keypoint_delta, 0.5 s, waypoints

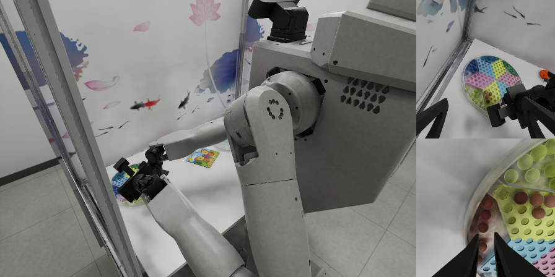R -245 795 758, -11 99 2, -96 -11 26, 18. L -284 600 609, -60 46 65, 56 -34 76, 89. Camera 830, 0 56 83, 100 0 0

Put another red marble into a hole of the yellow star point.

R501514497504500500495499502 L499499499501499503496501496
